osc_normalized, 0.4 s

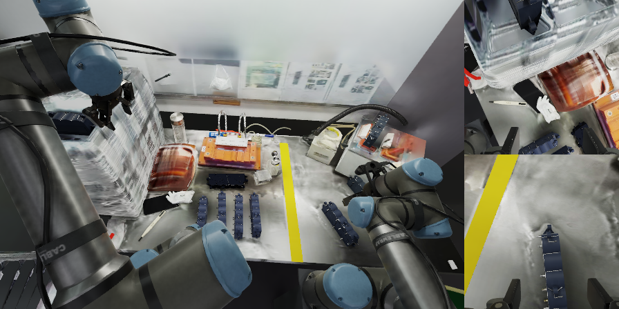R 287 -409 210, 24 8 -97, 33 -95 0, 66. L 328 389 522, 17 12 -98, 91 -41 11, 63. Camera -125 52 947, 63 1 -77, 6 -100 3

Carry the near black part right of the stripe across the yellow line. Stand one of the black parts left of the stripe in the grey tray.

[-0.074, -0.044, -0.494, -0.033, 0.084, 0.108, -0.43, -0.066, -0.561, -0.396, 0.113, -0.112, -0.322, -0.43]
